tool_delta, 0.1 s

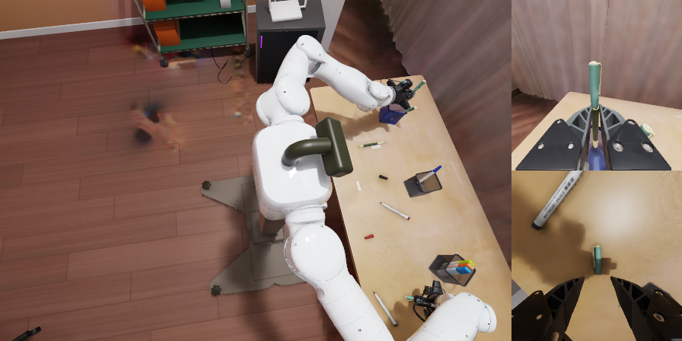R 615 1006 -147, 17 98 -4, 21 0 98, 44. L 667 904 671, 88 34 33, 36 -3 -93, 11. Camera 1060, 0 94 33, 100 0 0

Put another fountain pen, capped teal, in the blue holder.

R500500500500500500501 L466498510500499501489
